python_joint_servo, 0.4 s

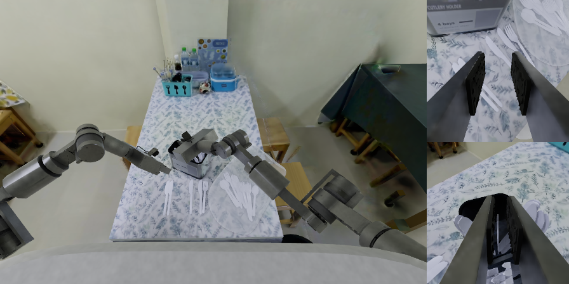R joints 148 -105 -135 -42 32 40 -7, 652 143 185, 60 55 -58, 70 -71 6, 10. L joints -117 -67 142 -109 -43 74 -21, 505 192 189, 18 -51 -84, -63 -72 30, 23. Torso joints 359. Base. Head 0 49. Camera 61 2 868, 66 0 -76, 0 -100 0
right.servo_j([2.580, -1.832, -2.356, -0.728, 0.567, 0.698, -0.125])
right.gripper.move(0.010)
left.servo_j([-2.035, -1.174, 2.474, -1.906, -0.754, 1.295, -0.367])
left.gripper.move(0.023)
torso.move(0.359)
base.move(0.000, 0.000, 0.000)
head.move(0.000, 0.849)

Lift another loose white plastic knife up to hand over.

right.servo_j([2.673, -1.832, -2.302, -0.766, 0.597, 0.912, -0.107])
right.gripper.move(0.050)
left.servo_j([-2.049, -1.486, 2.612, -1.728, -0.446, 1.632, -0.867])
left.gripper.move(0.024)
head.move(0.000, 0.847)
